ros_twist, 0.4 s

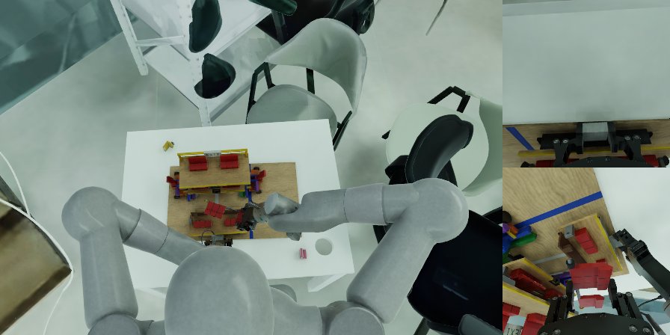R 339 -25 154, 20 41 -89, -92 39 -2, 43. L 298 60 24, 43 -1 -91, 1 100 0, 30. Camera 18 -35 1278, 40 -2 -92, -7 -100 -1

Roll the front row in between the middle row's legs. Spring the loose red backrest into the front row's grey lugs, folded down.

right_twist: {linear: {x: -0.013, y: 0.050, z: -0.091}, angular: {x: 0.00, y: 0.02, z: 0.61}}
right_gripper: {position: 0.000}
left_twist: {linear: {x: 0.000, y: 0.000, z: 0.000}, angular: {x: 0.00, y: 0.00, z: 0.00}}
left_gripper: {position: 0.000}
